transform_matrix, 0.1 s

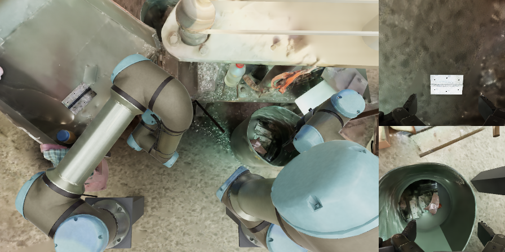R 288 -389 462, -15 7 -99, -76 63 16, 87. L 421 79 75, 9 -20 -98, 90 44 0, 88. Camera 158 4 1351, 19 -2 -98, 0 -100 2
right matrix: -0.630 -0.762 -0.150 0.288 -0.775 0.628 0.065 -0.389 0.044 0.157 -0.987 0.462; gripper: 0.087
left matrix: -0.425 0.900 0.093 0.421 0.879 0.435 -0.195 0.079 -0.216 -0.002 -0.976 0.075; gripper: 0.088

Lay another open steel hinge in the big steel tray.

right matrix: -0.630 -0.762 -0.148 0.288 -0.775 0.628 0.064 -0.389 0.044 0.155 -0.987 0.462; gripper: 0.088
left matrix: -0.426 0.900 0.093 0.424 0.879 0.436 -0.196 0.076 -0.217 -0.002 -0.976 0.053
